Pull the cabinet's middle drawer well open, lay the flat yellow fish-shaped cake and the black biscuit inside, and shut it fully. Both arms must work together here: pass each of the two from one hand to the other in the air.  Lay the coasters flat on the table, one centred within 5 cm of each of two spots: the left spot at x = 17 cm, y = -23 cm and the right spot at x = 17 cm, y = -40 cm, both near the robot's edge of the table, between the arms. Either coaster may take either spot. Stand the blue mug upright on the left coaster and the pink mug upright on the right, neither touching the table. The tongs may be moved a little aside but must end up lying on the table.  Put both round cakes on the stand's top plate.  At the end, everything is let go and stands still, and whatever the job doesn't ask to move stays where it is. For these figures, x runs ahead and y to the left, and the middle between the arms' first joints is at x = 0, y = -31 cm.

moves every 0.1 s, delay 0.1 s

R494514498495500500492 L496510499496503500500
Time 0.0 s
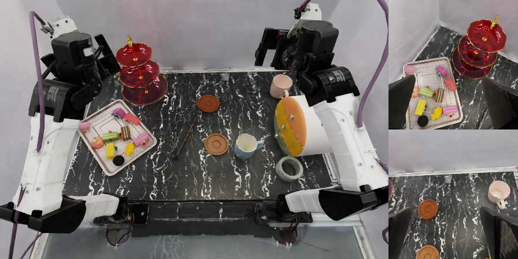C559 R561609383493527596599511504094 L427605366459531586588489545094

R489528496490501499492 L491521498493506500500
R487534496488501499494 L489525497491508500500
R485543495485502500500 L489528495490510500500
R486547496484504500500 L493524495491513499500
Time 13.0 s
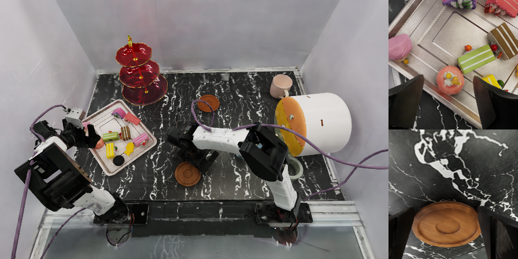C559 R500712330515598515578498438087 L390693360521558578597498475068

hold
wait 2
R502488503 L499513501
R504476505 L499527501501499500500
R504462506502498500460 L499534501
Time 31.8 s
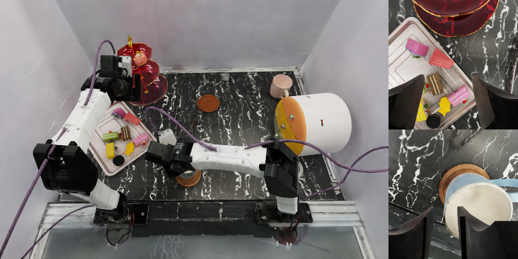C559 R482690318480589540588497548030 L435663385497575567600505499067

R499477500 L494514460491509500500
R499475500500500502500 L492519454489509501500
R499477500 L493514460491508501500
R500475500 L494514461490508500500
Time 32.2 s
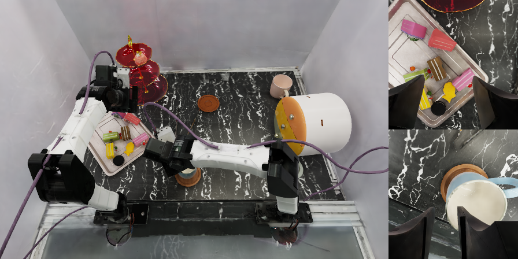C559 R482686319480589540588498548030 L432669375501580560600504493067

R500471500 L494516460489510500500
R499465500 L492522455487510500500
R500470500 L494517461489509500500
R508475502499498499517 L496520463489509500500
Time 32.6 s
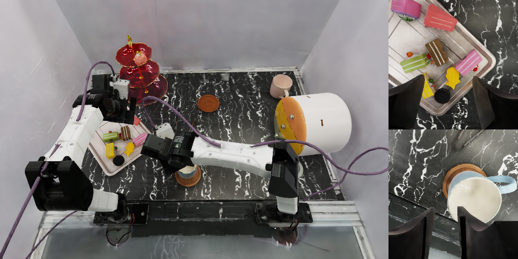C559 R481680319479589541588499548030 L430676365504586551599504486067

R515479503499497497517 L497523465489510500500
R519477506498495495512 L495530462488510500500
R515477506499495497500 L496522469491508499500
R523479511498492496500 L499524479491508499500
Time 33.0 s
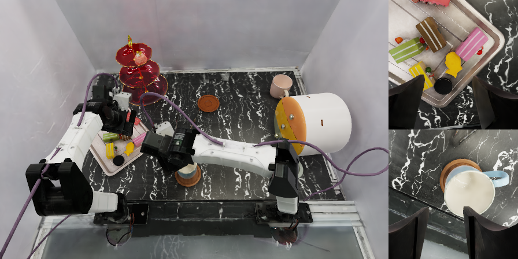C559 R484677318481590538586497551047 L428685356506591541598503479067

R533486514498489493500 L501527488492508499500
R538488515497487491500 L502533491491508499500
R546490516496485489500 L502527493492506499500
R548492516496483487500 L502514495496504499500
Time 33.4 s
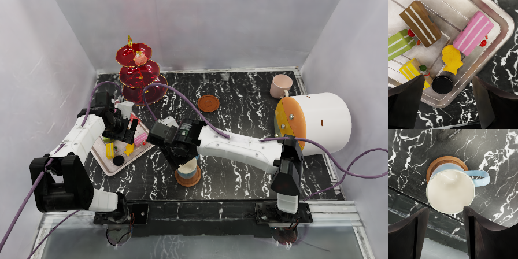C559 R491675322484592535582492557047 L428694352508594533596501473067

R545494512496483488500 L501500498500503499500
R546495512495482487500 L502497498
R547494513495481487500 L502498496
R544494512495483489500 L502498495
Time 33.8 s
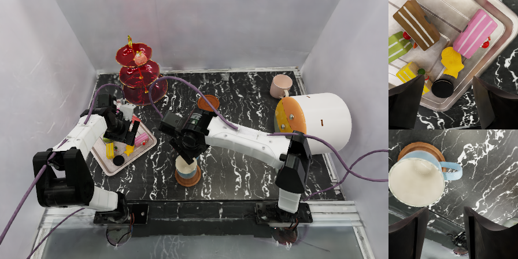C559 R502676327492595529572486568047 L427696353509595532596501471067

R547494513495483488500 L502498495
R548494512495482487500 L501498495
R543493511496483489500 L500498495
R546494511495482488500 L500499495
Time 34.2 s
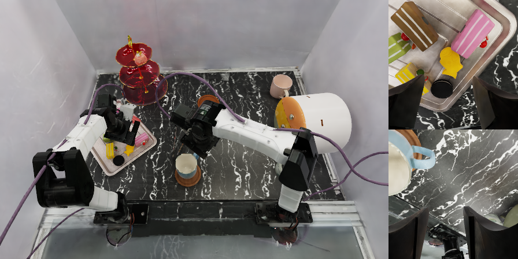C559 R514677332499597524560481578047 L428696353510594532595500470067

R548495512495481487500 L500500496
R544494511495483488500 L500500498
R547494512495482487500
R548494513495482487500
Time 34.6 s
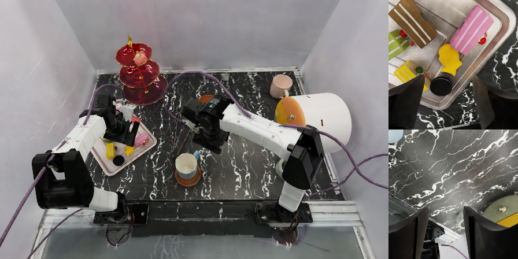C559 R526678336507598520546479587047 L428696351510595531595499470067

R546494512496483487500
R548493514496483487500
R550493515496482486500
R546493513496483487500
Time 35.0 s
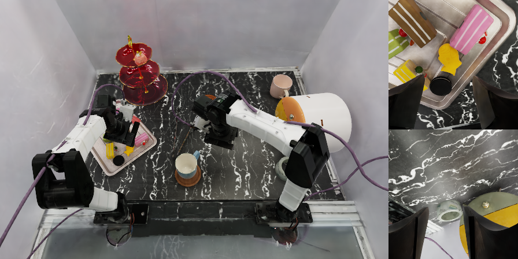C559 R537679340515598516531480593047 L428696351510595530595499470067

R549493513496482485500
R549492514496481485500
R546492513496483486500
R546492514496483486500
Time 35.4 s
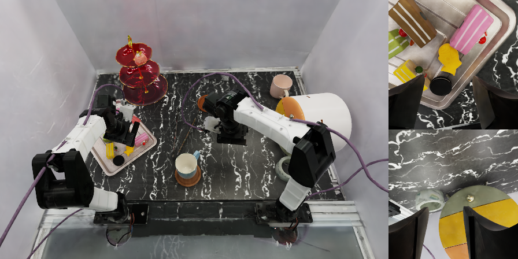C559 R549679345524596515514482597047 L428696351510595530595499470067

R543492514497484487500
R540493512497484488500
R534492512498487490500
R528491511499488492500
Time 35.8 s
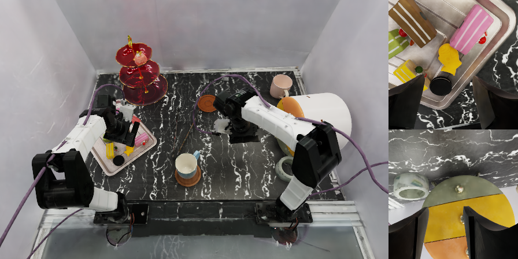C559 R561680348533593514500486599047 L428696351510595530595499470067

R523491510500490493500
R521492507500492493500
R519492506500493494500
R518492506500494495500
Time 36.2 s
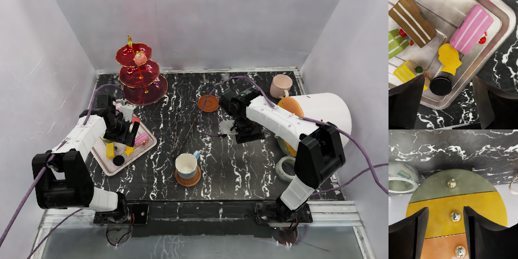C559 R566680351537592515490487599047 L428696351510595530595499470067

R517492505500495495500
R517492505500495495500
R516492504500496495500
R514493503500497496500
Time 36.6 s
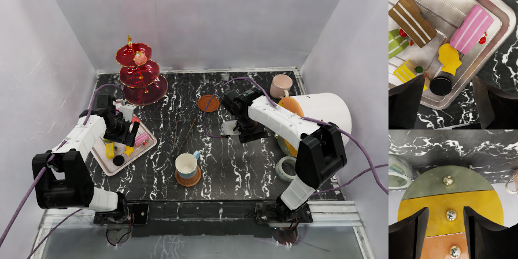C559 R569680352539591516486489598047 L428696351510595530595499470067

R511492501501498497500
R509492500
R509492500
R508492500
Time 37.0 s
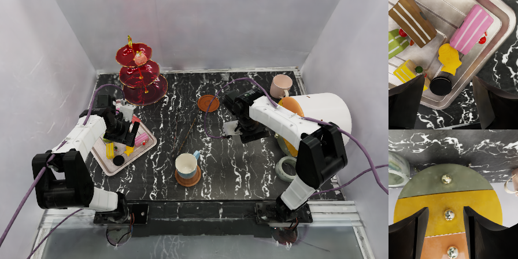C559 R570680353540590517484489598047 L428696351510595530595499470067

R508492500
R507493499
R506495499
R504498498
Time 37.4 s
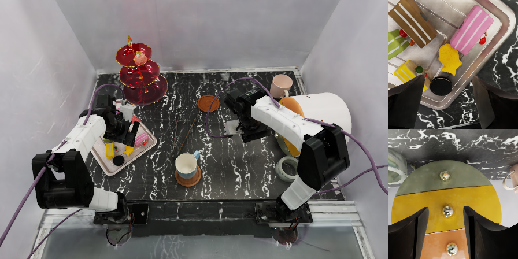C559 R571678353540590519483487598047 L428696351510595531595499470067

R502500497
R501501497
R501501498
hold
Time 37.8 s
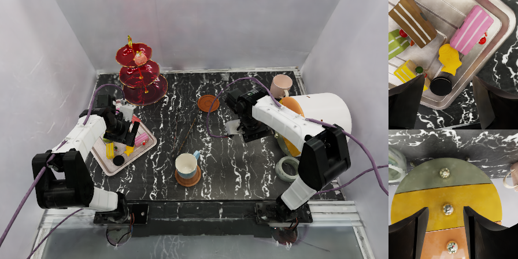C559 R572678353541589518483488598047 L428696351510595530595499470067

hold
hold
hold
R514503503499502500500
R528505507499504500500
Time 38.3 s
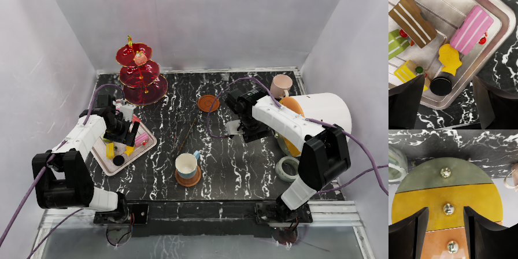C559 R572678353541589518483488598047 L428696351510595530595499470067

R529505507500504501500
R528504510502503502500
R523502513504500502500
R520501513504499502500
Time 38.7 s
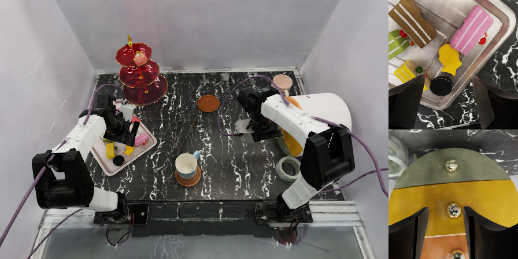C559 R583680353543589512489492599047 L428696351510595531595499470067

R519501512504499502500
R509499511504498502500
R504499509503498501500
R503498508503499500500
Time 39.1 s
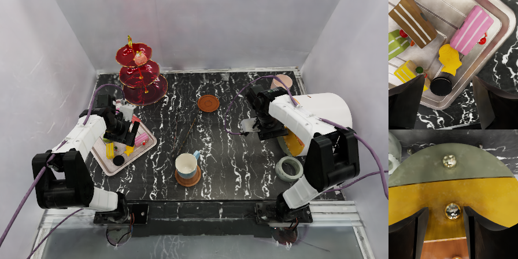C559 R587680354542590513489491599047 L428696351510595531595499470067

R502498507503500500500
R502499507503501500460
R502498507503501500460
R502498506503501500465
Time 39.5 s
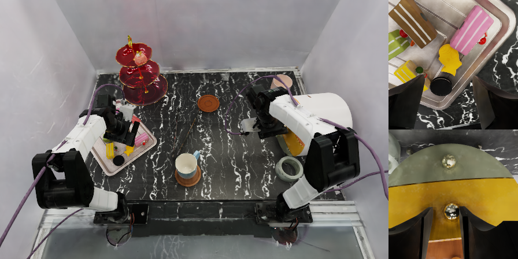C559 R587680355541590513488491599028 L428696351510595531595499470067

R502499503502501500480
R502499502502501500480
R502499502502501500481
R486499501
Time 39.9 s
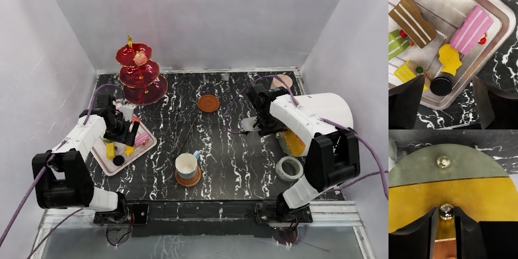C559 R588680356541590514488490599021 L428696351510595531595499470067

R470499500
R469499500
R459498499
R455499500
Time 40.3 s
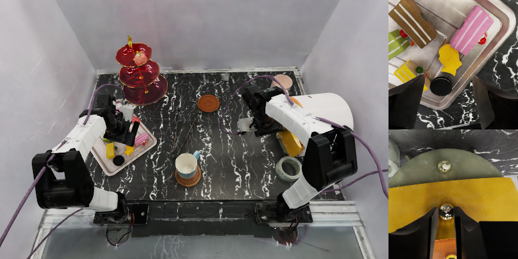C559 R583680355542590514488490599021 L428696351510595531595499470067

R459498500
R457498500
R459498500
R458498500
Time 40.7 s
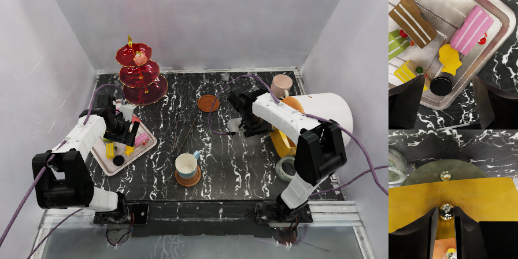C559 R573680355543589514489490599021 L428696351510595531595499470067

R466498499
R470498499
R473498500
R473498500
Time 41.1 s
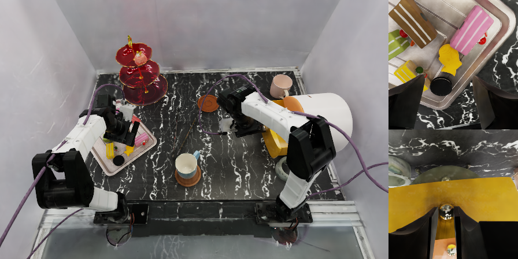C559 R566680355543589514490490599021 L428696351510595531595499470067

R474499499
R476498499
R477499500
R477499500
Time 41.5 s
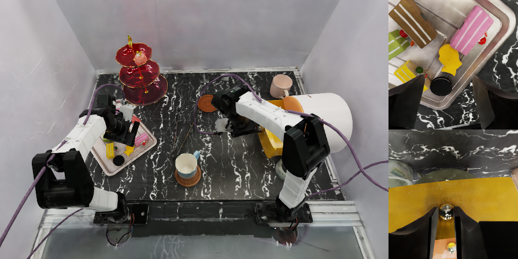C559 R562680355543589514490490599021 L428696351510595531595499470067

R477498499
R479498499
R482499499
R485499500
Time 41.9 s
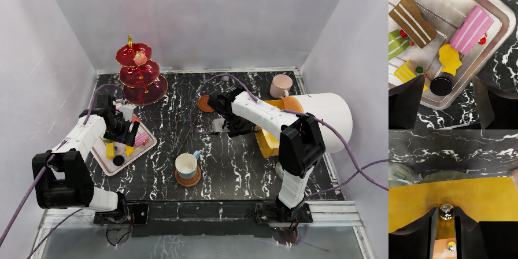C559 R559680355543589514490490599021 L428696351510595531595499470067

R486499500
R486499500
R486499500
R488498500
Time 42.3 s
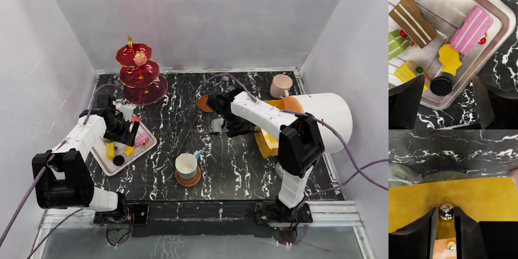C559 R558680355543589514490490599021 L428696351510595531595499470067

R492499500
R496499500
hold
hold
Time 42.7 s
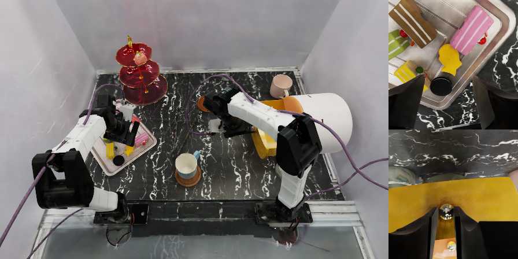C559 R556680354542590515489489599021 L428696351510595531595499470067

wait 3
R500499501500499500523 L500515501
R500499501500499500523 L500529502
R500499501500499500521 L500540501
R502502497 L500546496
R497499495497500499500 L500537498
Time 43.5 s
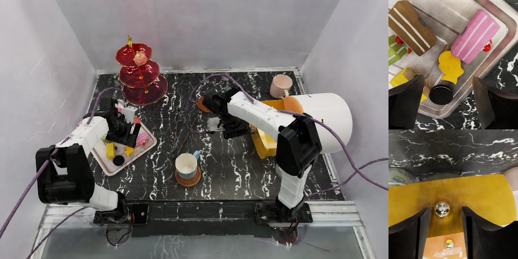C559 R555679356541589518489486598042 L428705352510595529595499470067

R489495495497500499500 L501527501
R482491495496500504540 L501516502
R479490494495501508540 L501510500
R484495491493502515533 L501507497
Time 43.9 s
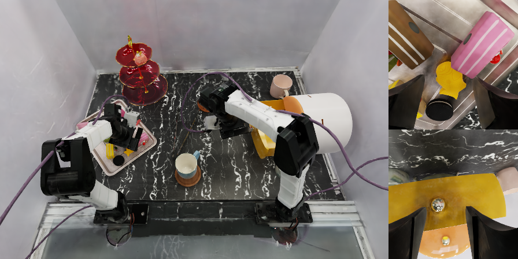C559 R550676357539590520487484598067 L428710353510594531595500470067

R488498490491502520506 L501507494
R488500489491501524500 L501507492498500499460
R486495492493500528500 L501504494498500499460
R484490495495500531500 L500503496498500500460
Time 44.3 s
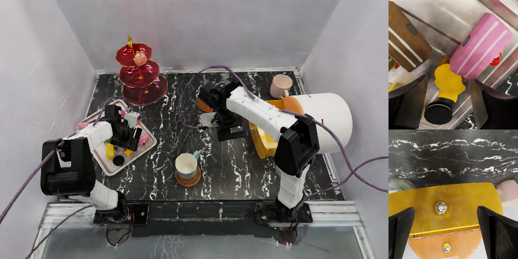C559 R546675356525596515489487599086 L428711353511594532595499470047

R482491495495499532500 L500503495498500500463
R480494496494498533500 L499491495498500500464
R478495496494498533500 L499479495498500500464
R478496495494497532500 L503464496
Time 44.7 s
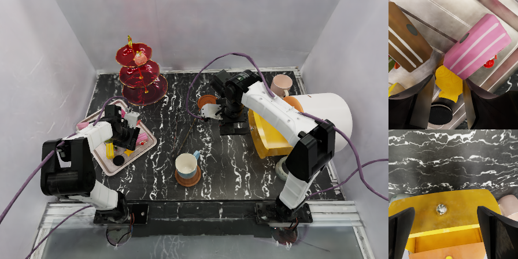C559 R543671356499599513494487599086 L428711353511594531595499470037

R477495496494497530500 L506450499
R479496495495497526500 L507448505
R478495496495497527500 L516454504500497492490
R477494496496497529500 L526463499496495484490
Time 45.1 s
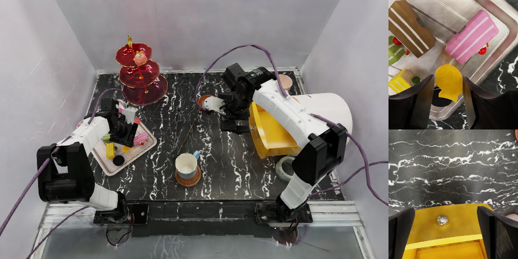C559 R539670356477597510496489599086 L428701353510595531596499470037

R476490496496497533500 L538467499493493477490
R475487497497497535500 L548468501492493473490
R473485498497497536500 L554469501492493470490
R471484498497496536500 L557469500491493469490
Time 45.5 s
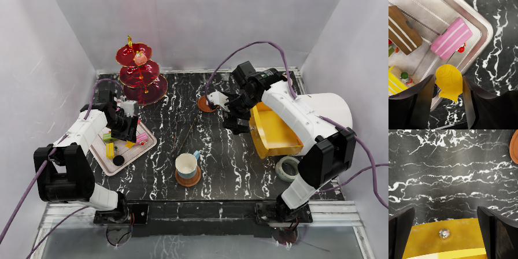C559 R535669355455589507499492600086 L435693354523593527596483477037

R470483498497496537500 L558467501492492468490
R470482498497496537500 L558465503492492468490
R472480498498496538500 L559463503492492468490
R472477498498496538500 L558462504492492468490
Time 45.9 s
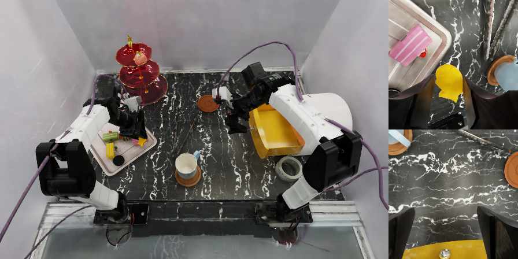C559 R529668356433574504500495600086 L449688354543587523590459487037

R473476498498497538500 L558460505493492467490
R473474498497497538500 L557459507493492467490
R474472498497496538500 L557458509495492467490
R475470499498496539500 L557458509495493467490
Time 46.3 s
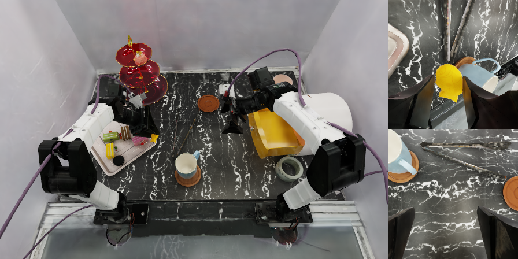C559 R523666356415553503502498600086 L463682355562576521578437499037

R477469499499496538500 L556459507494493467490
R479468498499495538500 L555458505494493466490
R482465499501495535500 L554455506495493466490
R485463499502494533500 L553451507496493466490
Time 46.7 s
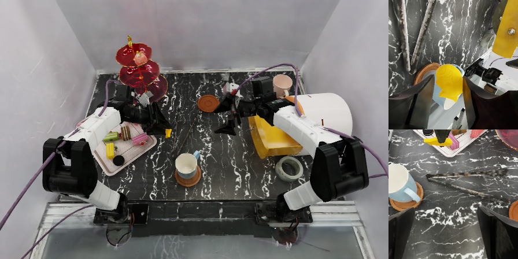C559 R517664356404527504505503600086 L477677356577560522559420513037

R491467497503494525500 L553445508498494466490
R496474495503494518500 L550444508499494467490
R499483493502494512500 L538449507502496473490
R502490493501494507500 L532450506503497476490
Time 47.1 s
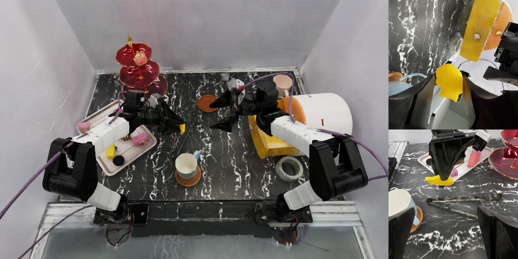C559 R513657358400506504504502600086 L491672358587542527536410525037

R503497493500495504500 L528452506503498478490
R504503494499496502500 L527456503503498479490
R505507494498496500500 L525463501503499482490
R504508496497497500500 L520469502502499485490
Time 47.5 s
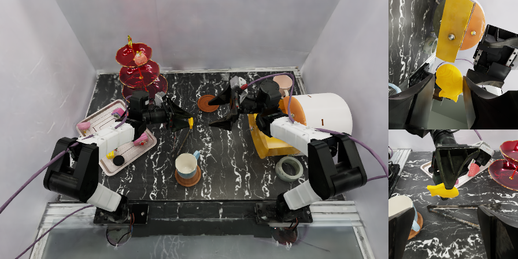C559 R512653357400501501501500600086 L498664359592526530518406528037

R503505498 L516474505503498488490
R502503499 L513477505503498490490
L512479503503498491490
L512480502503499491490
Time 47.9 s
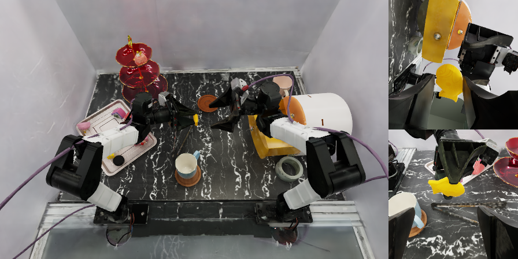C559 R513655356400501499499502600086 L502661360593518532508405529037

L512482501502499492490
L511483501503499492490
L508484501503499494490
L506485501504500495490
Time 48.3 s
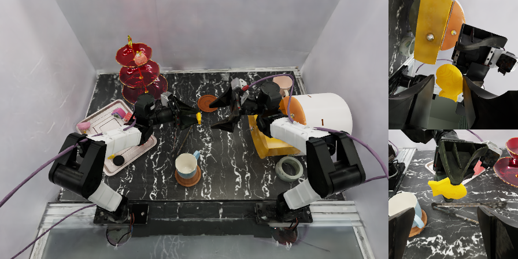C559 R513655356400501499499502600086 L505659361593514533503405531037

L504486501504500497490
L504487500504501497490
L503488499504501498490
L503488499504501498490
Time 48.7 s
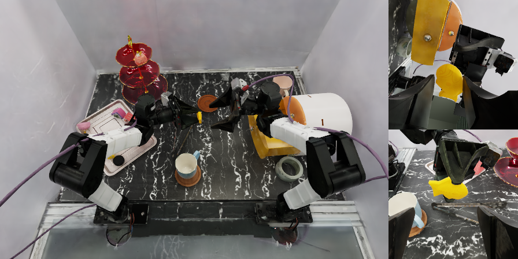C559 R513655356400501499499502600086 L505659361593512534501405531037

L503489499504501498490
L503489500504501498490
L502490500503501498490
L501492501
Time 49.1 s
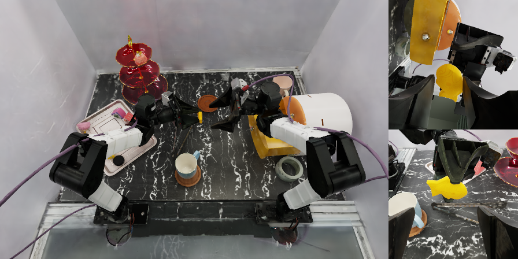C559 R513655356400501499499502600086 L506658361593511534500405530037

L501493501
L500495501
L500497500
hold
